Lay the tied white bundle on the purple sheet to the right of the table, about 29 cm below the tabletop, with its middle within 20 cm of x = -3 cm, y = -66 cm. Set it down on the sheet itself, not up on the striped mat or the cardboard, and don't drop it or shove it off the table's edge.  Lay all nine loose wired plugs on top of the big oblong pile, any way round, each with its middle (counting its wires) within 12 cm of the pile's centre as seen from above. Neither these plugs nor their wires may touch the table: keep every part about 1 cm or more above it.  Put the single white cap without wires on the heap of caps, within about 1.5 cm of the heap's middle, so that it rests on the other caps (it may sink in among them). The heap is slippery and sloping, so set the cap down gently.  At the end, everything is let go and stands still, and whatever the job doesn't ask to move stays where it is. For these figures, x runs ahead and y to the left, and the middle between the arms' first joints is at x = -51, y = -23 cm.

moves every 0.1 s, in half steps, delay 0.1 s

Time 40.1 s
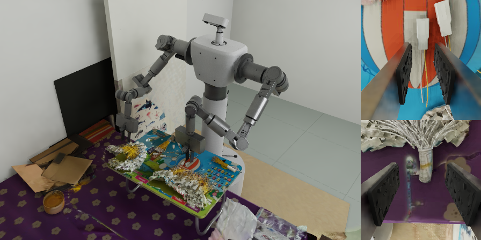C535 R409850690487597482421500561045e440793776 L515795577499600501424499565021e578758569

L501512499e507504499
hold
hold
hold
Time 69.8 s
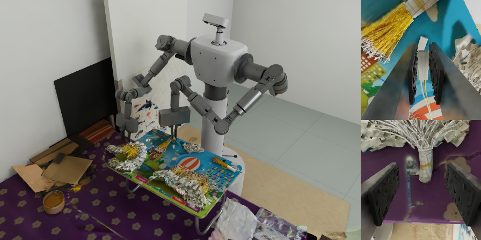C535 R409850690487597482421500561045e440793776 L492779610495600499594505534010e554740581

L497490494
hold
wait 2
L493496493501494501491e500500500
L472486472501476507491e500498500
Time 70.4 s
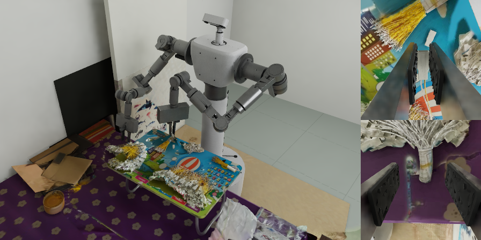C535 R409850690487597482421500561045e440793776 L491775608494600498592506538010e553735579

L448474442504452513491e499496501
L432466413506432519491e497494503
L429464386507416520491e496492504
L439466364509406519491e494492505
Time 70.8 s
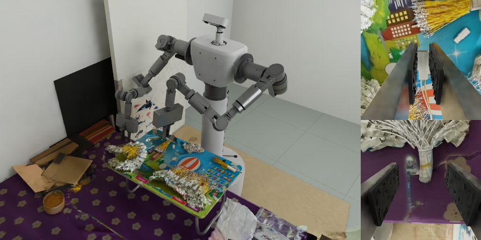C535 R409850690487597482421500561045e440793776 L481770593486599497568512572010e553734579

L455476352512398516491e492490510
L477492349514396512491e492492510
L499508356514400509491e492492512
L518522371512406505491e492494512
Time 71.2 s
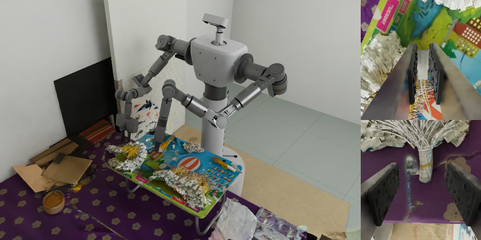C535 R409850690487597482421500561045e440793776 L473767563479597492498508600010e552733581

L530536392513414499491e492492512
L535542417511426498491e492492512
L536542441510442496491e494496511
L529536463506458495491e494496508
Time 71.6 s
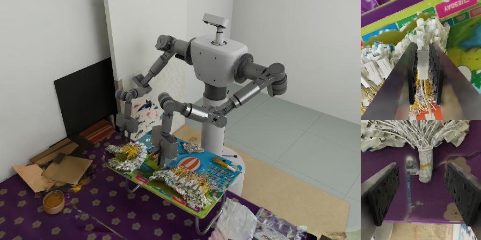C535 R409850690487597482421500561045e440793776 L479775542486598489441500581010e550732584

L515520481503476497491e497496506
L505508493501492499491e499498501
L501500499
hold
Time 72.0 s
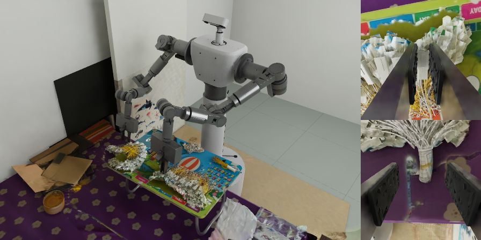C535 R409850690487597482421500561045e440793776 L482779538489599489430500571010e550731585

hold
hold
L500500500500500500521
L500500500500500500521
L500500500500500500511
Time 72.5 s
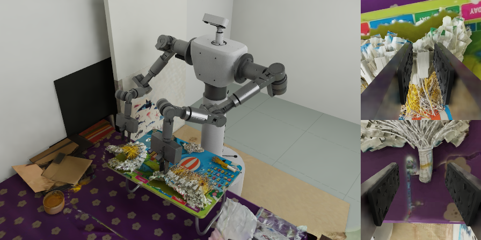C535 R409850690487597482421500561045e440793776 L482779538489599489429500571025e550731585

Le508502488
Le508502488
hold
hold
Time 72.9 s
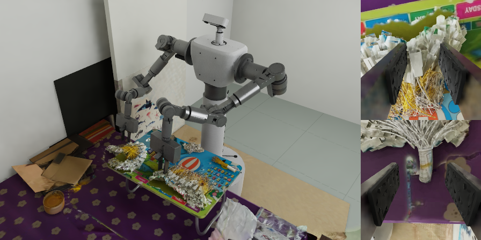C535 R409850690487597482421500561045e440793776 L482778539489599490430500571031e550731584

hold
hold
L498496507501496501500e501502499
L496486528503488500500e499502501
L496478552506478500500e495504507
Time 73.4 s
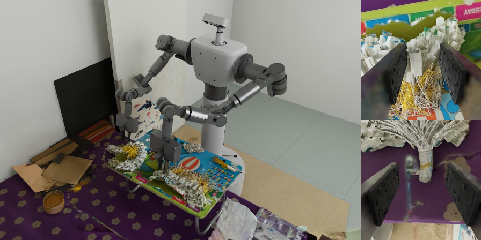C535 R409850690487597482421500561045e440793776 L481777540489599490428499569031e550731584

L496472571506472500500e495506510
L499474574506472500500e494508511
L499478565504478499500e494506511
L502488541503486497500e497502506
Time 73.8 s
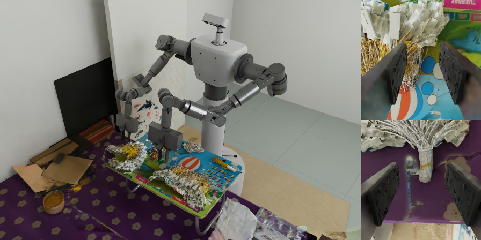C535 R409850690487597482421500561045e440793776 L481771552491599491415497552031e549731585

L502496517e499502501
L501498504
hold
hold
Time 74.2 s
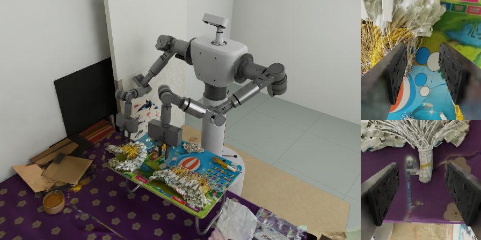C535 R409850690487597482421500561045e440793776 L482770556492599492413497549031e549732586

hold
L501504504e501506501
L501510516500494500500e501514504
L503518533503488500500e502524509
L505526547504484499500e504532513
L508532560503480497500e505538517
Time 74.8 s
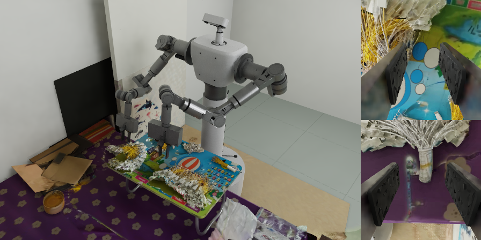C535 R409850690487597482421500561045e440793776 L482773561492599492410496543031e549735587

L510538574503478497500e506544522
L513542583506478497500e507548526
L518544589506478497500e507550529
L522542593506476497500e510550532
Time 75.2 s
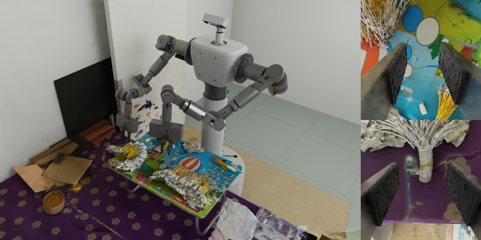C535 R409850690487597482421500561045e440793776 L484780576495600494403497526031e550744592

L525540596506478497500e510548532
L526536592504480496500e510544532
L527532586504480496500e508538530
L527528578504484496500e509534527
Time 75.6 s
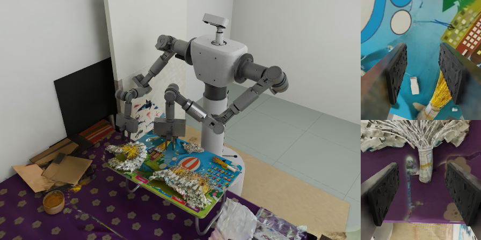C535 R409850690487597482421500561045e440793776 L489788595498600497400498508031e552753598

L525522564506488497500e509528525
L519514548504490499500e508522517
L511508527e504512510
L505504512e501504504
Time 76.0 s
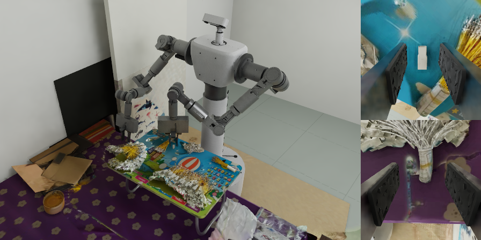C535 R409850690487597482421500561045e440793776 L493792607500600500400500499031e554759602

hold
hold
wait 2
L499512501e503504500
L497536506e511516501
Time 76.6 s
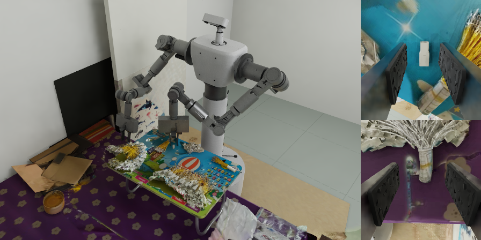C535 R409850690487597482421500561045e440793776 L494792608500600500400500499031e554760603

L497542506500502500500e513518502
L498522504e507510502
L500506500
hold
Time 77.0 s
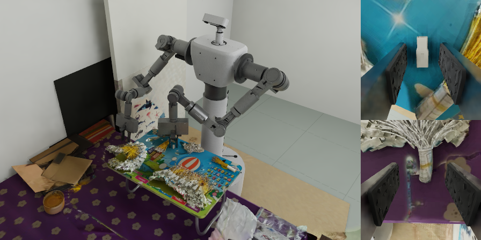C535 R409850690487597482421500561045e440793776 L493797610499600501400499500031e555762604

hold
hold
L499500501500500500470
L500500500500500500470
L500500500500500500487
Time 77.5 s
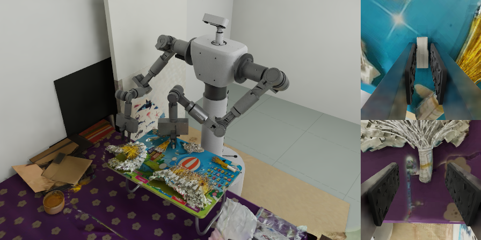C535 R409850690487597482421500561045e440793776 L493798610499600500400499500012e555762603

L499500501500500500491
L500500500500500500491
L500500500500500500491
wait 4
L504490496501508501491e502494485
L516468491501524504491e509486454
L528452486500534506491e516476431
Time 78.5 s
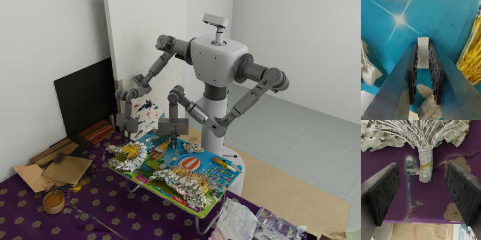C535 R409850690487597482421500561045e440793776 L494797610499600501400499505010e556761601

L526460487498528504491e514478441
L515484492499512501491e507490472
L503498497
hold
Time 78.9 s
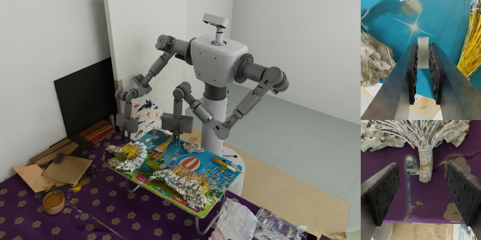C535 R409850690487597482421500561045e440793776 L497790608496600501402496520010e558758592

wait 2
L509496498501506501491e506498489
L527484494500524503491e518492463
L554474489499542501491e530480432
L579470486497554497491e541470414
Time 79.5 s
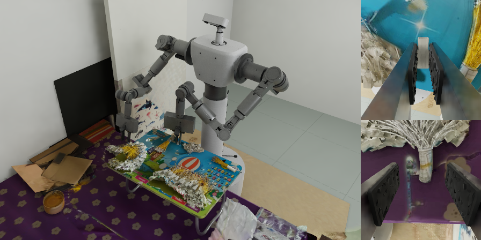C535 R409850690487597482421500561045e440793776 L502788608495600502405495532010e561757587

L594474485496558496491e546466413
L591480485496550493491e543468426
L564488488497530494491e528476453
L526494493499512499491e512490481
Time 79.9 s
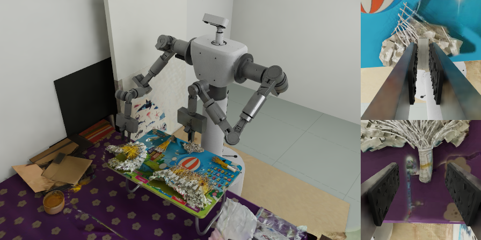C535 R409850690487597482421500561045e440793776 L519783606499600501423498564010e569751572

L506498497
hold
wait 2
L500524500e508518506
L501570501e525552518
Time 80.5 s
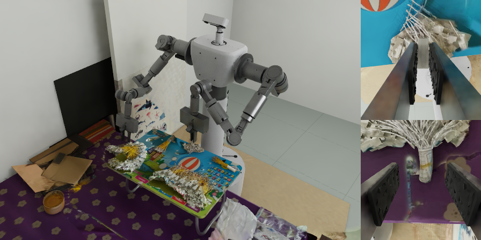C535 R409850690487597482421500561045e440793776 L521783605499600501426499567010e571752570

L504580504e529558520
L504542504e515530511
L501510501
hold
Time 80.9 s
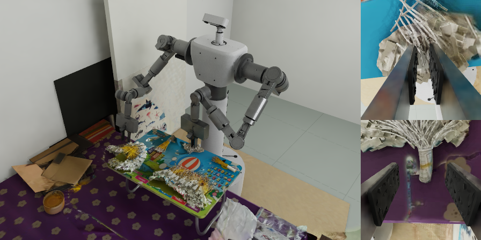C535 R409850690487597482421500561045e440793776 L522795606500600501426500568010e575759572

hold
hold
L500500500500500500515
L500500500500500500515
L500500500500500500507e495516521
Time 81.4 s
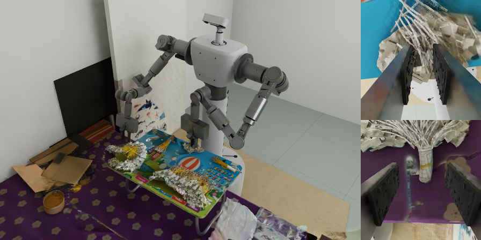C535 R409850690487597482421500561045e440793776 L522795606500600501426500568021e575759573

Le495516521
hold
hold
L497476500e489478491
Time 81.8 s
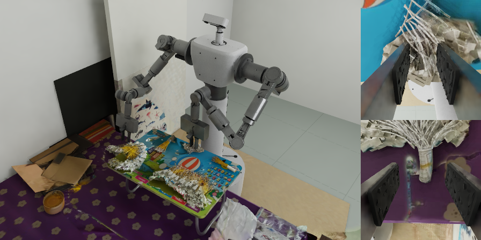C535 R409850690487597482421500561045e440793776 L522794604500600500426500567025e574759573

L497432500e475430463
L500422497e477416456
L500458497e488456478
L499488499
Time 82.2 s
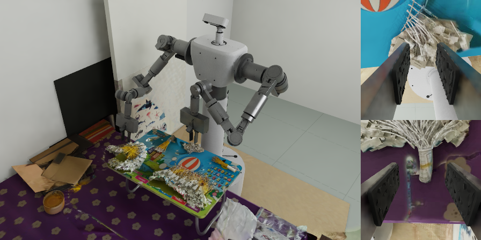C535 R409850690487597482421500561045e440793776 L521783605499600500426499567025e571749568

L500498500
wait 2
L503502489e507504496
L515504460500502497500e527500476
L531504421502504496500e555494453
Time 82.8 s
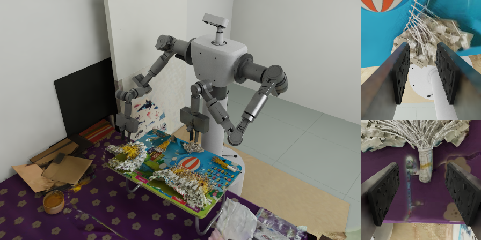C535 R409850690487597482421500561045e440793776 L522783603500600500427500568025e573747565

L548502386502502496500e581488435
L564498362502502496500e600482426
L577488350501504499500e616474425
L586478347e623466430
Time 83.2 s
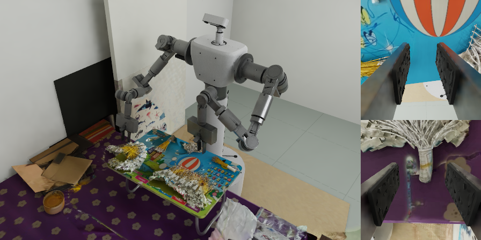C535 R409850690487597482421500561045e440793776 L533783579503600502429501571025e590745553

L591470353499502501500e623460440
L590464370499504501500e616458452
L581464392497502503500e602460464
L565468420497502503500e581468476
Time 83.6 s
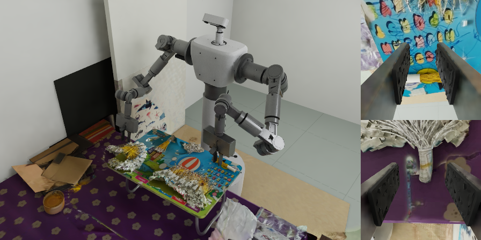C535 R409850690487597482421500561045e440793776 L551777551502600501432500573025e613737541

L541480453e549482488
L515492481e520494495
L504498496
L501500499
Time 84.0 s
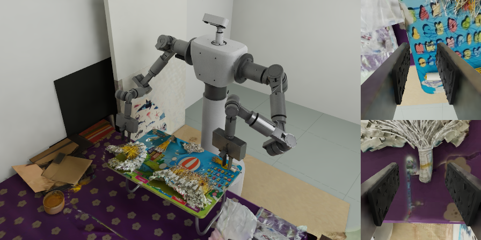C535 R409850690487597482421500561045e440793776 L559773541501600500432501573025e623733538

hold
hold
hold
hold
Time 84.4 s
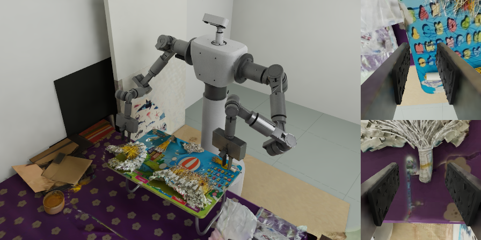C535 R409850690487597482421500561045e440793776 L559773541501600500432501573025e623733538

hold
hold
hold
hold
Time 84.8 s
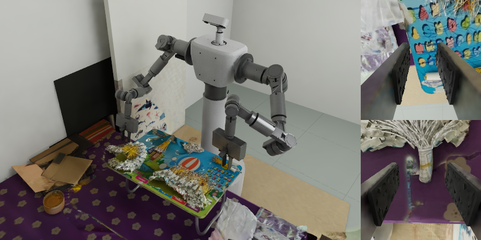C535 R409850690487597482421500561045e440793776 L559773541501600500432500573025e623733538

hold
hold
hold
hold
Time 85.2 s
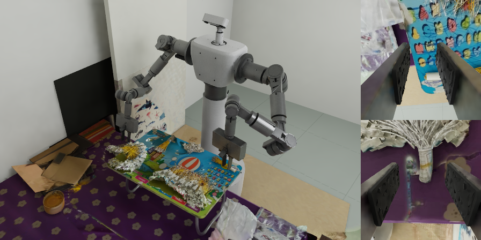C535 R409850690487597482421500561045e440793776 L559773541501600500432500573025e623733538

done
